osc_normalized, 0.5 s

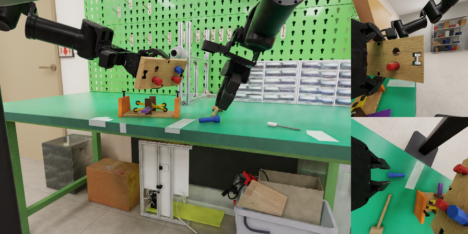R 486 -249 60, -16 32 -93, 89 45 0, 39. L 435 -70 161, 9 -94 -33, 6 34 -94, 96. Camera -280 -426 172, 90 40 -19, 41 -91 0

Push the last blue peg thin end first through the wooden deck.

[-0.011, 0.027, -0.156, 0.000, 0.000, 0.000, 0.25, 0.000, 0.000, 0.000, 0.000, 0.000, 0.000, -0.01]
